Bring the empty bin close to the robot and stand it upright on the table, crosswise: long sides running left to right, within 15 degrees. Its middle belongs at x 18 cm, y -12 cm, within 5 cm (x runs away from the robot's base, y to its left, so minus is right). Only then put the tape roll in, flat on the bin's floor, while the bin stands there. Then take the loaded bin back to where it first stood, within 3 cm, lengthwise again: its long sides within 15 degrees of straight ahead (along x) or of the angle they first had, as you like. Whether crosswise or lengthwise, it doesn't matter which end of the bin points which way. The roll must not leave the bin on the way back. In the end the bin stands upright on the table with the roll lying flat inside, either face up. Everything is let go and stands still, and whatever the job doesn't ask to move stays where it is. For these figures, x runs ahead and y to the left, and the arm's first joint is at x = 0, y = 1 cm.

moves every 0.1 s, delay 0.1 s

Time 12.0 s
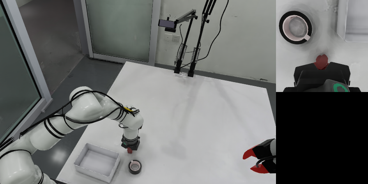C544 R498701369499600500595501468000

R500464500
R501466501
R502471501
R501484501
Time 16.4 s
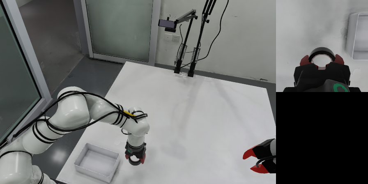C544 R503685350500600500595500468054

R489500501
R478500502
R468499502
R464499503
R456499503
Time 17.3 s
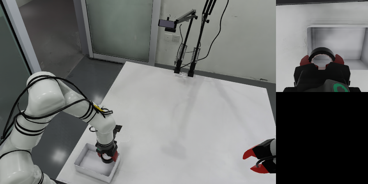C544 R474686353500600500595500468054

R476528501
R487530500
R494528499
R498522500
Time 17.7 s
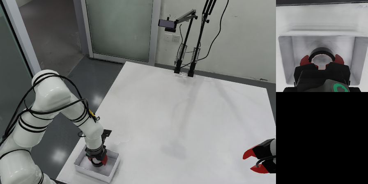C544 R466696353501600500595500469054

R498517499
R499510499
R500506500
R500503500500500500516
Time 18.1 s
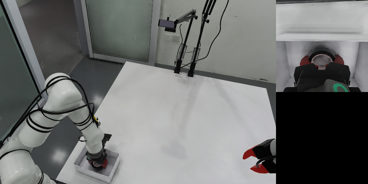C544 R465702353500600500595500469054

R500501500500500500516
R500500500500500500514
hold
hold
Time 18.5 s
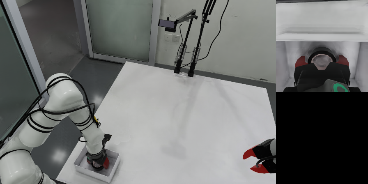C544 R466702353500600500595500469068

hold
R500486500
R500472500
R492462504501500500494
R483458508501500500494
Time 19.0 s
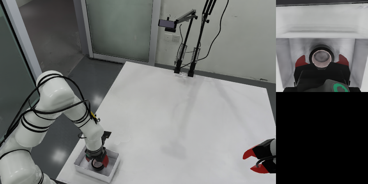C544 R465695353499600500595501469067

R472472513500500499482
R465488517500500499485
R467497513500499500489
R474499511
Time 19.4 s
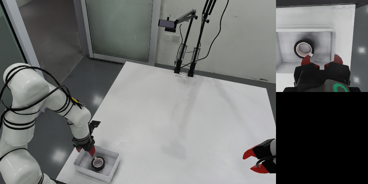C544 R453686358499600500595500468049

R486500506
R496500502
hold
hold
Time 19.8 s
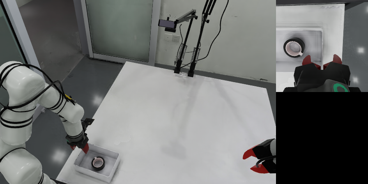C544 R448686360500600500595500469047

R499510500
R498521500
R497525498
R498524498
R499520499499500501486
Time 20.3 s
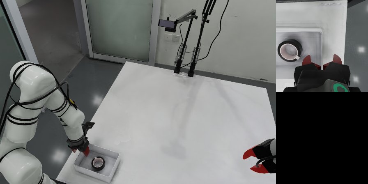C544 R448693361500600501595500468047

R499515499499500501486
R500508500500500500460
R500502500500500500467
R500500500500500500481
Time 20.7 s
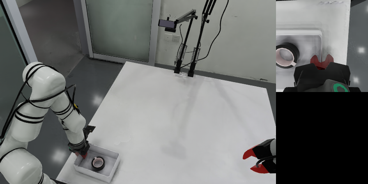C544 R447698361499600500595500468011

hold
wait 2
R500490500
R500480500
R501474501
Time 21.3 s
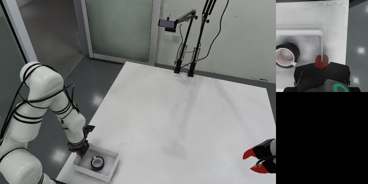C544 R447696360499600499595501468002

R501473502
R502484502
R502495502
hold
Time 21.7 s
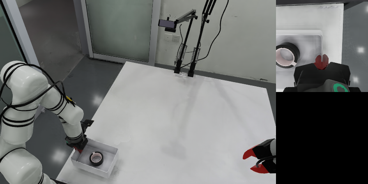C544 R447688360499600500595501468002

hold
R501500510500490500499
R501500519500480500499
R501500522500472500499
R501500520500468500499
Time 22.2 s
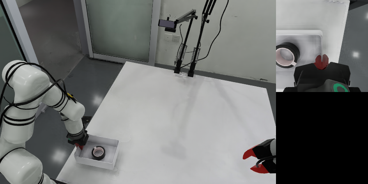C544 R447688365499600500599501488002

R501500520500468500499
R501500520500468500499
R501500521501467500499
R500500520501467500499
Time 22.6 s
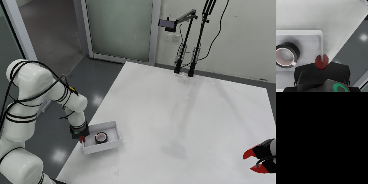C544 R447688373499600500593501536002

R500500520500468500499
R500500521500468500499
R501501521500467499499
R501502520500467499499
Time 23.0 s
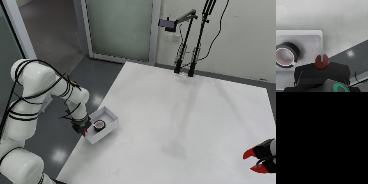C544 R447688381500600500566501575002

R500505519500472500499
R500508519500477500499
R500506511500488500499
R500502503
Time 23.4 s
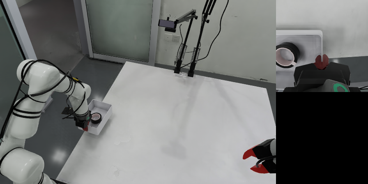C544 R448690389500600500533500594002

hold
hold
R500504500
R500508500
R500510500
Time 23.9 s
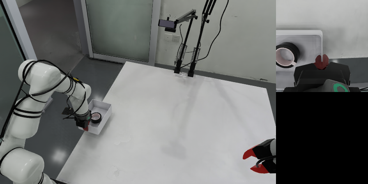C544 R448691389500600500532500595002

R500510500
R500510500
R500510500
R500510499
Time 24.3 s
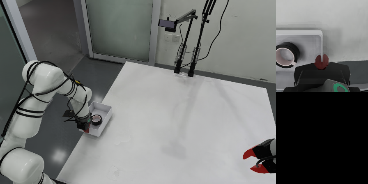C544 R448695389500600500532500595002

R499510499
R499507499500500501529
R500503499500500501529
R500501499499500500521
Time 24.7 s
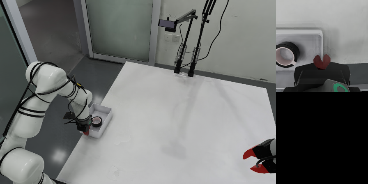C544 R448698389500600500532500595018

hold
hold
hold
hold
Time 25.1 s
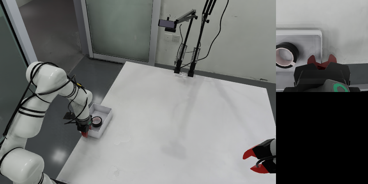C544 R448698389500600499532501595030

R500489500
R500478500
R501467502501500500540
R501462502501500500540
R501462502501501499533
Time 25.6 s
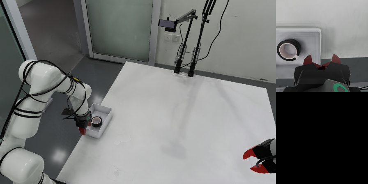C544 R447689389499600499532502595053

R501464501501501499514
R501470501501500500505
R501475501
R501487501
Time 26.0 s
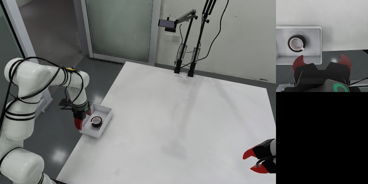C544 R448675389500600499532501595076

R501495501
hold
hold
hold
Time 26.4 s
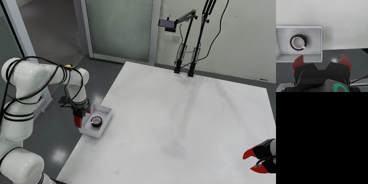C544 R448673389500600500532500595076

hold
hold
hold
hold
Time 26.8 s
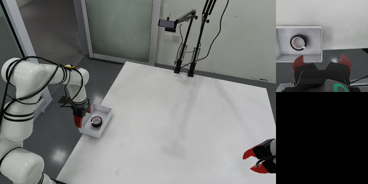C544 R448673389500600500532500595076

hold
hold
hold
hold
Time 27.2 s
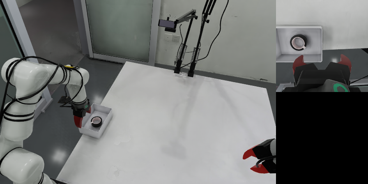C544 R448673389500600500532500595076

hold
hold
hold
hold
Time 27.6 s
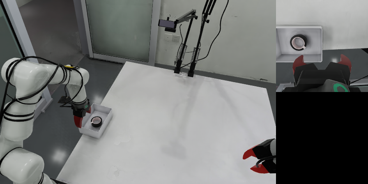C544 R448673389500600500532500595076

done
